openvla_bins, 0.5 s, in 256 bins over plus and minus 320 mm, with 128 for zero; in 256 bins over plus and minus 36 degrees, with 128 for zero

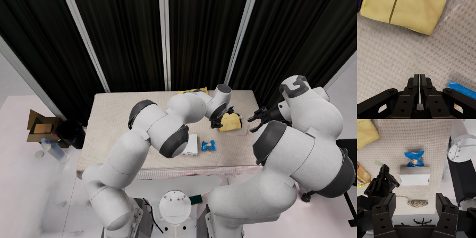R 372 31 1004, -69 40 61, -3 82 -57, 52. L 211 41 1209, -2 57 82, 51 71 -48, 2. Camera 1108, 2 -57 -82

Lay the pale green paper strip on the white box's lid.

128 128 128 128 128 128 157 104 142 120 128 127 126 0
